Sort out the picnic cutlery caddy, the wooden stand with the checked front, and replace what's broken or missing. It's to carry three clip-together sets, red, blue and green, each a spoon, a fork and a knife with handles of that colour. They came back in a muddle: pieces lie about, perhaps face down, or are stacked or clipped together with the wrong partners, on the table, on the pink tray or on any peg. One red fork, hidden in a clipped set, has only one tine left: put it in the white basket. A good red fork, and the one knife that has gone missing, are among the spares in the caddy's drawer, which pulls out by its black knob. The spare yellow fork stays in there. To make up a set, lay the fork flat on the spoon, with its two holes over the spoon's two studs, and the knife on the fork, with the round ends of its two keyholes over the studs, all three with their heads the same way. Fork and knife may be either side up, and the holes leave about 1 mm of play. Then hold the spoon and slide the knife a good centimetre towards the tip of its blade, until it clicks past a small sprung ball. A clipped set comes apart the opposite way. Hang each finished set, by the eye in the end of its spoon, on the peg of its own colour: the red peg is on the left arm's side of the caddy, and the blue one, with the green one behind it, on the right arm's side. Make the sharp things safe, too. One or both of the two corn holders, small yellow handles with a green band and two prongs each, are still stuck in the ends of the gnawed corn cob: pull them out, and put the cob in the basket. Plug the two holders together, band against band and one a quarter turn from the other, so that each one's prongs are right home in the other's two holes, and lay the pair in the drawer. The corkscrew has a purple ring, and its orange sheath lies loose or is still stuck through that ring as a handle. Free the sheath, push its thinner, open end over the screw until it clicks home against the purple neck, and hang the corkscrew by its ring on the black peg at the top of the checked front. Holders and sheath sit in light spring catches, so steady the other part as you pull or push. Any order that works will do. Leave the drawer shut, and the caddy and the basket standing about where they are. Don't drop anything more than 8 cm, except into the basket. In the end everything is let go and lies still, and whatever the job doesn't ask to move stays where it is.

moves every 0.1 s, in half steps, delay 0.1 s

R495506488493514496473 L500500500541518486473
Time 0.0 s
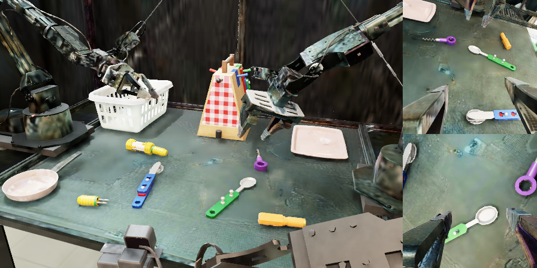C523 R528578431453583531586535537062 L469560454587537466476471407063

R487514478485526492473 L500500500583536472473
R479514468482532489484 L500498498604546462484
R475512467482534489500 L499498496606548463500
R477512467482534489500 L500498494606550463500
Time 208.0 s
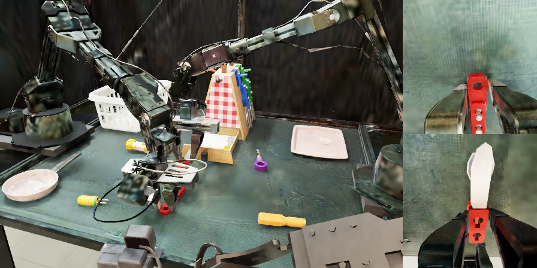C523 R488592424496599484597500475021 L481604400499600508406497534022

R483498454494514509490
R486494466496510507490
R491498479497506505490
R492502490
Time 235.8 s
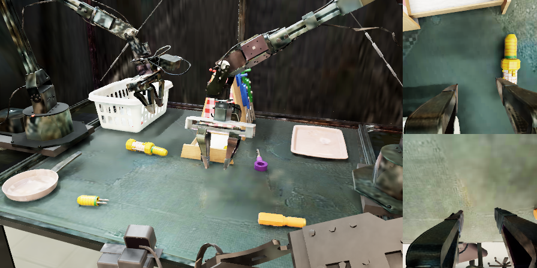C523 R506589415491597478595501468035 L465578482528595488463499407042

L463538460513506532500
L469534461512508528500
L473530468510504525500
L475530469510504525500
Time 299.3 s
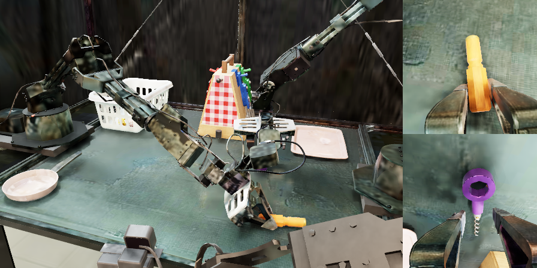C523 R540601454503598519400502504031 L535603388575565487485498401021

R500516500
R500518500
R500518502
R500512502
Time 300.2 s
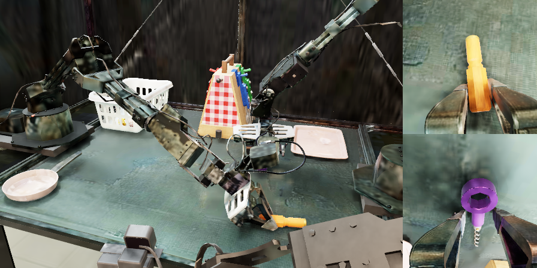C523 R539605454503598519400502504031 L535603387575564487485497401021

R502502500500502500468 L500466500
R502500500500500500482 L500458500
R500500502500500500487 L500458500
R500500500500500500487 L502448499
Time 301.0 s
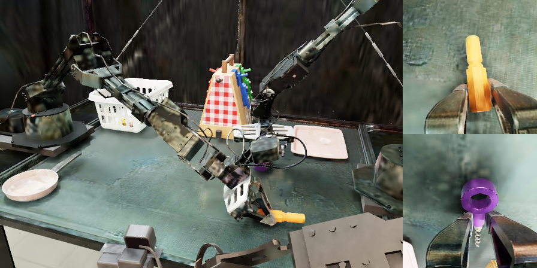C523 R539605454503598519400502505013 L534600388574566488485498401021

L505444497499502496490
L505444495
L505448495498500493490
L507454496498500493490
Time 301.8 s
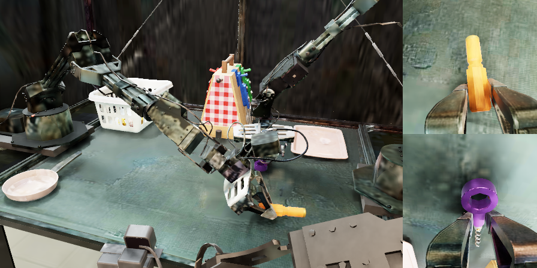C523 R539605454503598519400502505013 L534597388574566488485499401021

L505468497
L502484499
L500492498
L500496498
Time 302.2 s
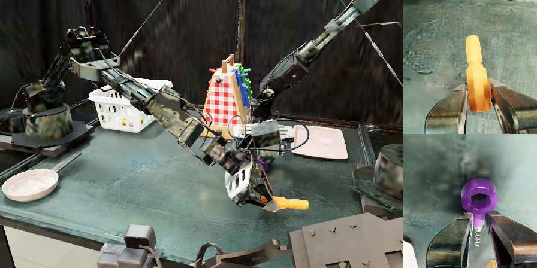C523 R539605454503598519400502505013 L534593388575565488485498401021

L500498500
hold
hold
hold
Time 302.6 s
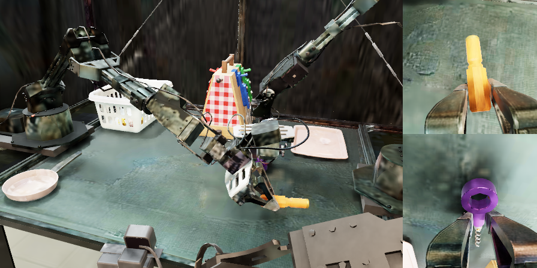C523 R539605454503598519400502505013 L535592388575565488485498401021

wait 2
L474504514505508503490
L447502530509518506490
L431498536510522509490
R498474500 L426500539510524509490
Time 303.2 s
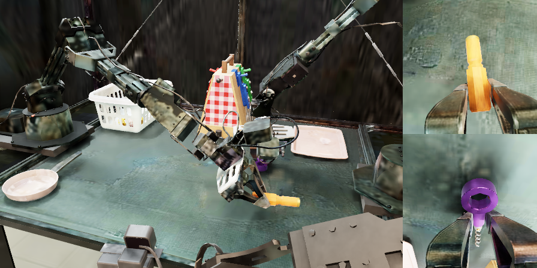C523 R539605454503598519400502505013 L529591390573566484478501402021

R495448497500498500490 L425508545508524508490
R493430496 L426512547508524508490
R462438480501490504490 L428512550506522508490
R441456464501482504490 L429514554504520507490
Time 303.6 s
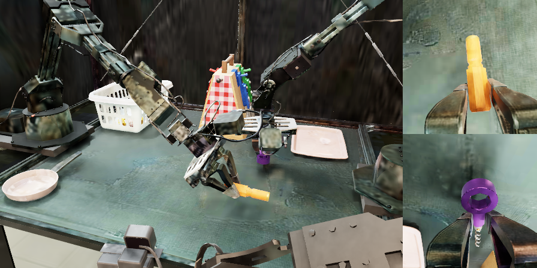C523 R540598453505598518400504504013 L516590396568570476463505407021

R427466453501476504490 L429516552504520507490
R423476452500476502490 L429518552502520507490
R423486452500476502490 L428518550500520506490
R424490450500476502490 L427520552500518506490
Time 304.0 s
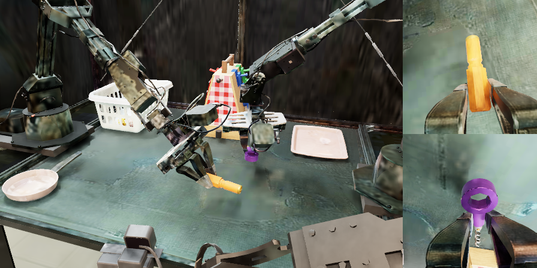C523 R529594445501598519400503491013 L503589403563571468450505414021

R447492466500484502490 L449522537502512507490
R445490463500482502490 L449522537500510506490
R438490460500480502490 L440524543500512508490
R426490450500476502490 L430524548498514508490
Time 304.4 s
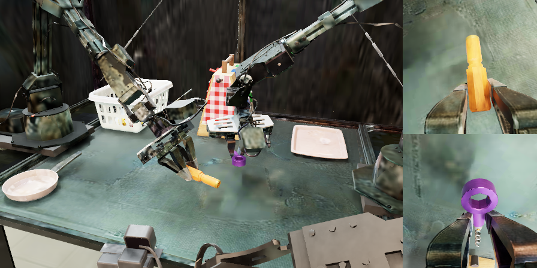C523 R520593439499598518402503480013 L493588408558571461441505420021

R446490462500484502490 L451524537498508508490
R445490463500484502490 L449526539499508506490
R436488459500480502490 L438526542498512508490
R424488448500476502490 L426528547496512507490
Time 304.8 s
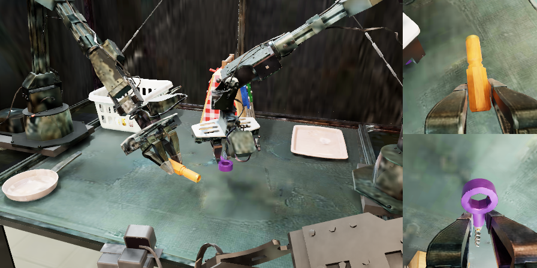C523 R509593431498598518405504468013 L482587414553570453432503427021

R444488459500484502490 L448528536498506508490
R446488462500484502490 L447528538496504509490
R437486457500480502490 L437530544496506509490
R426484448499476504490 L428528548494510509490
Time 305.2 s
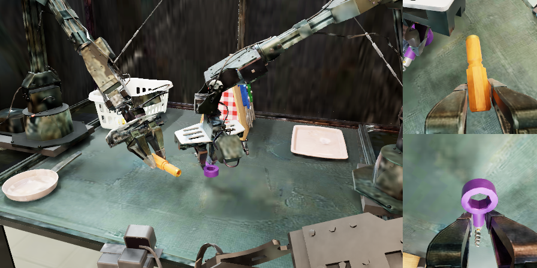C523 R501593425497598517409504460013 L474587419551569448428501431021

R444486459499482504490 L448528536498506508490
R444484459499484504490 L446528536496504507490
R437484457499482504490 L434530541496506509490
R426482448499478504490 L426528547493506511490
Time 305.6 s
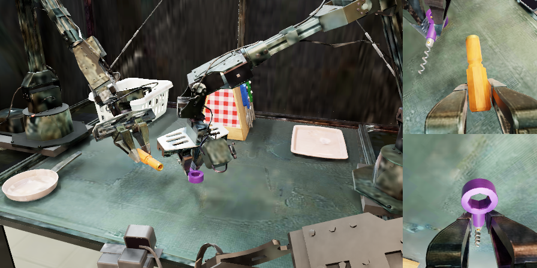C523 R492593418495598517414504450013 L464586424547566442423499436021

R446484460499482504490 L448530536496502509490
R448484460500484502490 L446530534496500509490
R445482463499484504490 L442530535495500511490
R444480459499482504490 L443528537493498511490
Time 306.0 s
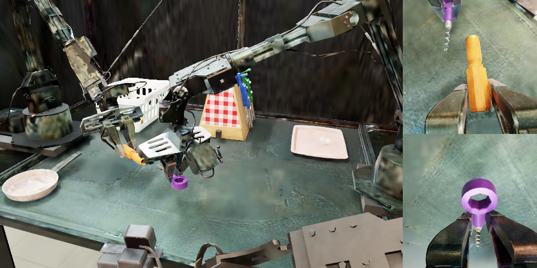C523 R483593412494599516420505441013 L455586429545563437420497440021

R450480463499484504490 L450530533495498511490
R459478467499488504490 L456530528497498512490
R472480479499492504490 L470530519499498510490
R483480487499496506490 L486530507501496511490
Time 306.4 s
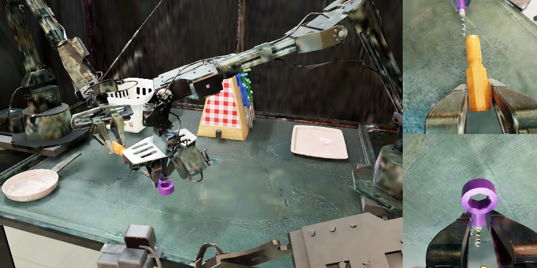C523 R476593407493599515424505435013 L449586433545560434419495441021

R488480491 L497530497501496511490
R490480491 L501530494503498513490
R489480493 L502530490503498513490
R491480496 L504530491503498511490
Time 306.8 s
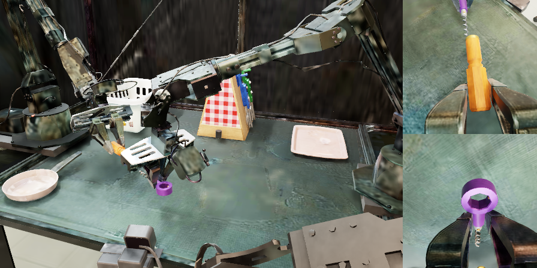C523 R475593406493599515425505434013 L449586432545560434419495441021

R493482494 L502530490501496511490
R493482496 L502530492501496511490
R495486495 L501530496503496513490
R496488499 L498530501503498511490
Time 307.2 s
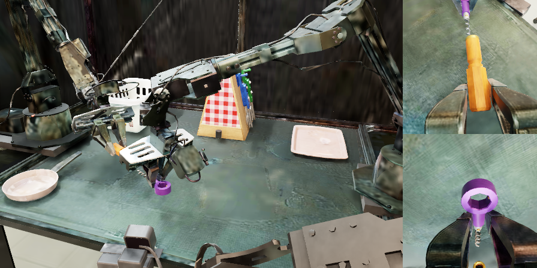C523 R475592406492599515425504434013 L451586431545560433420494441021

R498488500 L495530503503498511490
R500492502 L495530503503498511490
R500496502 L495530503503498511490
L495530505503496513490
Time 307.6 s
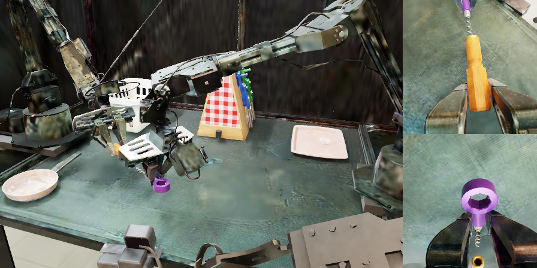C523 R474591405491598515425503434013 L451587430544560434419494441021

L495522503502496509490
L498512501
L500506502
hold
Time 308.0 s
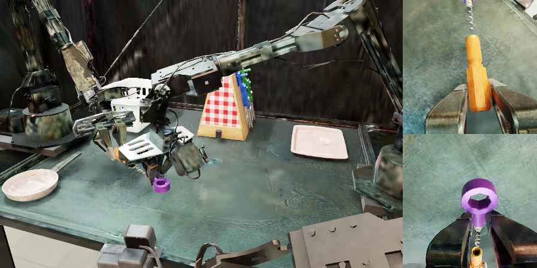C523 R474590405491598515425503434013 L450589431543562435421491440021

hold
hold
hold
L501502494498500501490
L505504489496500501490
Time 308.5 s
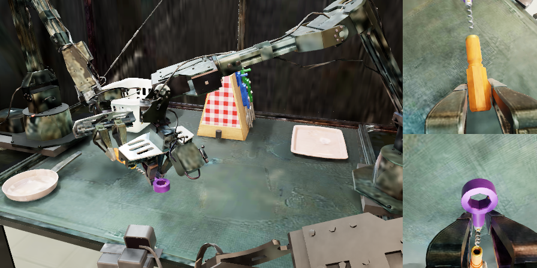C523 R474590405491598515425503434013 L450590431542563435421491440021

L508504485493498502490
L505502489
L504498493
L503496497
